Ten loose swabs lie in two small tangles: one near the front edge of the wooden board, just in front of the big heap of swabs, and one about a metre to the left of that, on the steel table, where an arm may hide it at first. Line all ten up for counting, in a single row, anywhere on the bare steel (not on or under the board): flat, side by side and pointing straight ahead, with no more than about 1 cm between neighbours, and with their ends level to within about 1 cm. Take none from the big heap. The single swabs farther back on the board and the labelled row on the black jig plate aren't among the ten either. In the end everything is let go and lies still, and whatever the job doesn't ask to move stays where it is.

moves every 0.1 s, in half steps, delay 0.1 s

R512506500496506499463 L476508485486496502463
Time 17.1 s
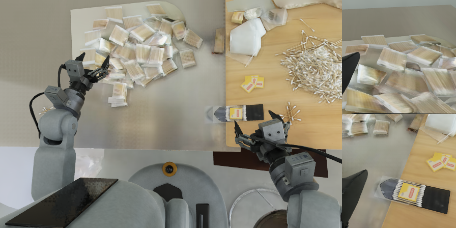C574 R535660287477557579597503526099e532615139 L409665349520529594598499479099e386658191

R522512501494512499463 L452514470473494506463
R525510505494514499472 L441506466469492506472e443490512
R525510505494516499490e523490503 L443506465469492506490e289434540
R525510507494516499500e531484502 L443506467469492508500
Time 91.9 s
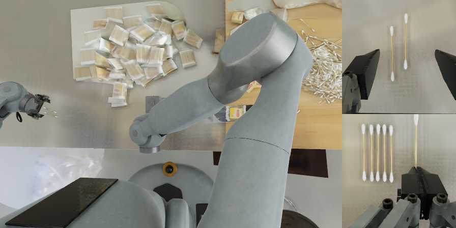C574 R465713299501594534600500496003e532585293 L326712312467593513537501593061e319602229

hold
hold
R490508499 L492510503500498500460
R480514499 L487520506500498500460
R480520499 L486526504500500500460
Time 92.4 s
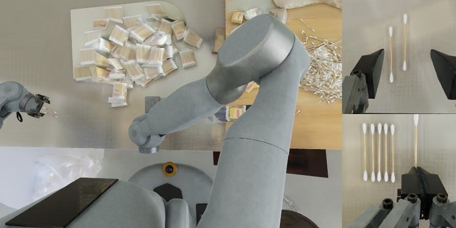C574 R464714299501594534600500496003e531586293 L325713312467593513537500593043e319602229

R486522502 L490526501500500500479
R494518503 L494518499500500500491
R496514503 L496514499
R496514501 L496512501
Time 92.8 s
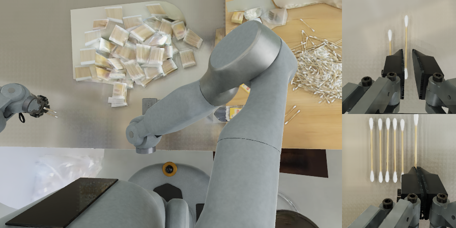C574 R461717299501594534600500496003e528589293 L324718313467593513537500593013e320604230

R496514501 L498514500
R498510500 L498510500
R498510502 L498510498
R498512500 L500510500
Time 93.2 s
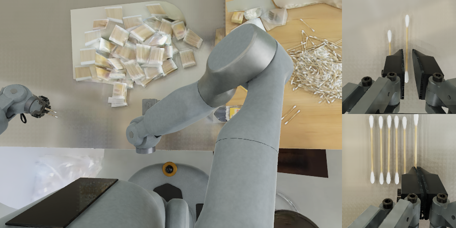C574 R461719299501594534600500496003e527591293 L323720313467593513537500593013e320605230

R498510500 L500510500
R500506500 L498506500
hold
hold
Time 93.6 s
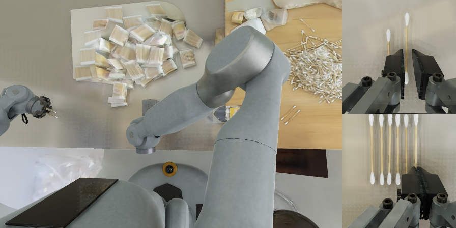C574 R460721299501594534600500496003e526592293 L323722313467593513537500593013e321606230

hold
R500500500500498500505 L500500498500498500492
R500500500500498500505 L500500498500498500493
hold
hold
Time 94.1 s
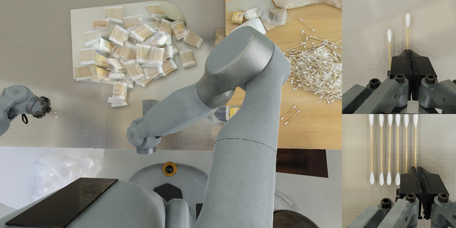C574 R460721299501594534600500496005e526592293 L323722313467593513537500593004e321606230

hold
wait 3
R500484502 L500484500
R500468502 L500468502
R501452506 L499452504
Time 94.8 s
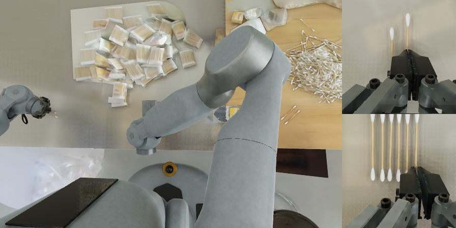C574 R460720298501594533600500497005e526591293 L323720312467594512536501593004e320605230

R501446508 L501446508
R501464506 L503466506
R499484504 L503488506
R503496504
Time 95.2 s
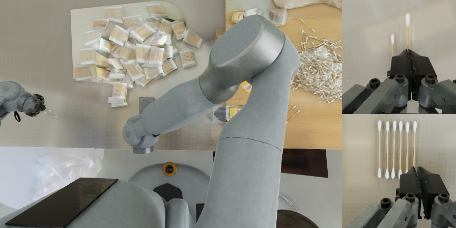C574 R460713299501594534600500497005e528586294 L323713312466593513536500593004e319602229

R503496504
R503496504
R503498506
R501498506
R501498504
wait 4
R524486501500502500540 L525488491500502500500
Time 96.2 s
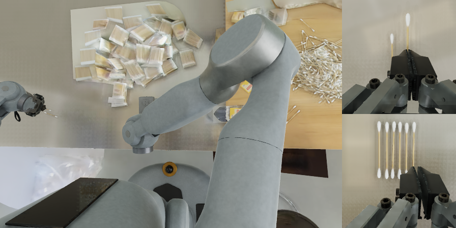C574 R460712299501594534600500497005e528586294 L323713312467593513536500593004e319602229

R548470500500502500540 L548478479500504500500
R564466495500500500540 L566476477500518500500
R563470492498498500527 L568478477500528500500
R565474489498498500516 L570482477498532500500
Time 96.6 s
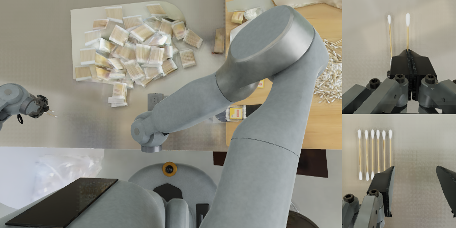C574 R470707299501594534600500496050e537580292 L332709310467593516543500590004e318599227

R564474493500498500507 L572484480500532500500
R565478489 L574488480500532498500
R565480491 L572488480498532498500
R567482491 L571490484498532500500
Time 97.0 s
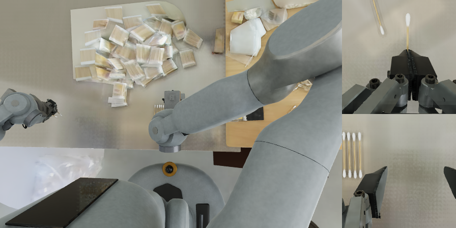C574 R483702299501594534600500496061e549572286 L346705306472593522562500578004e317597226

R568484493 L571490484500532500500
R569484491500506500500 L575492486500532498500
R570486493502514500500 L575492488500532498500
R567488491502518500500 L575496488500530500500
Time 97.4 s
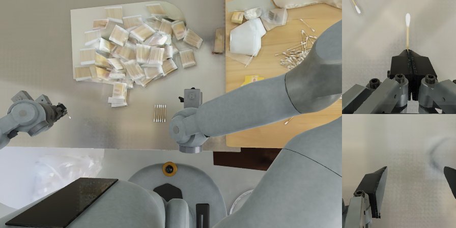C574 R497699298503594534600500493061e561566279 L359704304477593528578501562004e317598226

R568488493502520500500 L575496490500530500500
R568488493502520500500 L575496490500532498500
R568488495502520500500 L572496492500532500500
R568490493502518500500e552496439 L572498492500530500500e511530507
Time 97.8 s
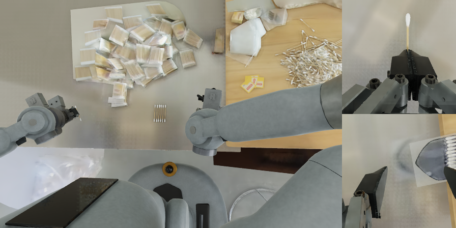C574 R511696297508593535598500478061e570563269 L373703302484593532590501544004e318601228

R568490495504520499500e552498437 L574498494500530498500
R569492491502520500500 L572500492500530498500
R568492495502520500500 L572502492500530500500
R570494495502520500500 L574502494500532500500
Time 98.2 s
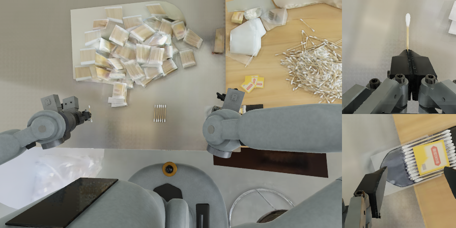C574 R525694297513593535593500464061e580563257 L388703301491593535597501523004e321607230

R568496495502520500500 L572502496500532500500
R570496495502520498500 L570504497500528498500
R570496497504518497500 L572506496500528498500
R572498496502520498500e529508432 L568508497502516500500
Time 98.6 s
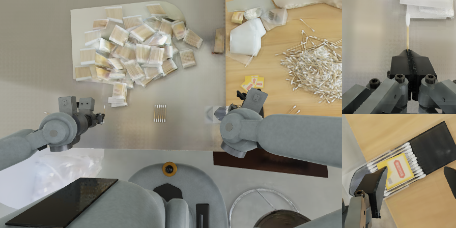C574 R539693296519592535587500452061e586562245 L402704300499594535600500501004e325613235

R572500494502520500500 L568508499
R570498499504520499500 L568512499
R572500496502520498500 L566514499
R572502496502520498500 L565516501
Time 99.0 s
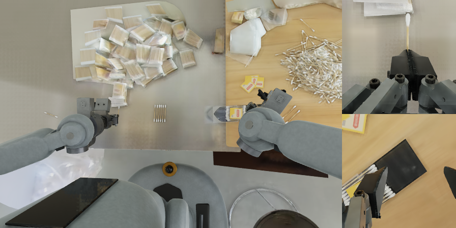C574 R553693295524591533580501440061e591564232 L417705299501593536600500496004e333623241

R572502498502520498500 L565516501
R544504496502512498500 L537510503
R538506499502510498500 L531512502
R540508497500512498500 L533514504
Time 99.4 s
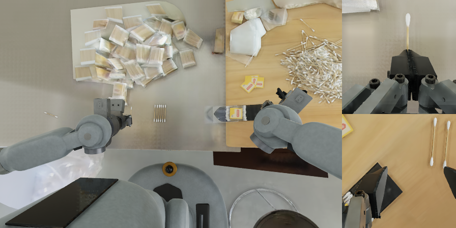C574 R565693295529590531572500431061e593566225 L427708299501593536600500496004e341631245

R546510496500514498500 L542514500
R526504499502506500500 L519508504
R516510500 L515508504
R512516498500500500500 L517510504
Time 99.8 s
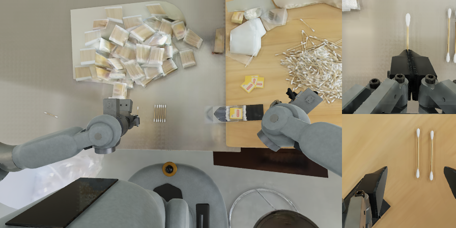C574 R572694295532590530567501426061e593567222 L434710299501593536600500496004e347635248

R514518496 L518510502e517502520
R511520490 L512508500e511498521
R509518489 L510506503
R507518489 L512506500
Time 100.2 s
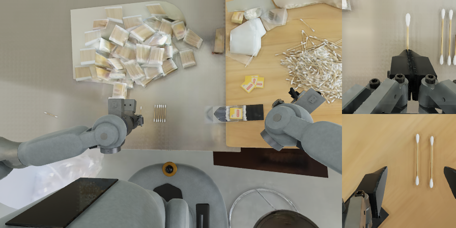C574 R574696296532590531567501426061e593567223 L437712299501593536600500496004e349636250

R507516491498502500500 L510506503
R507516491 L510506503
R505514491 L506504503
R501510492 Le502494514
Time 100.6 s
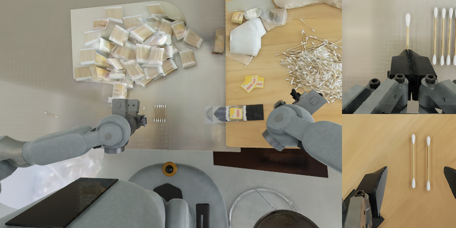C574 R576698295532590530566501425061e593567224 L439713299501593536600500496004e351637251

R499506492 Le500492514
R497506494
R497506494
R499504496
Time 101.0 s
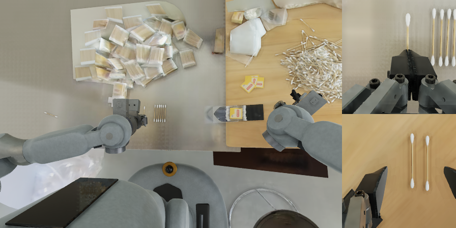C574 R576699295532590530566501425061e593567224 L440713300501593536600500496004e352636253

hold
hold
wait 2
R505512505500500500460 L513506508
R512522513500500500460 L526512517
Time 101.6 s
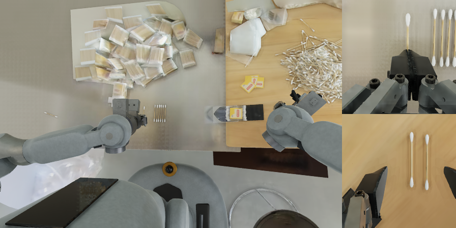C574 R576699295532590529567501425056e593567225 L440713300501593536600500497004e352636253

R514524512500500498461 L531516518
R511522509500500498479 L520520513
R504518503500500500491 L511516509
R504514503 L509514507e509494519
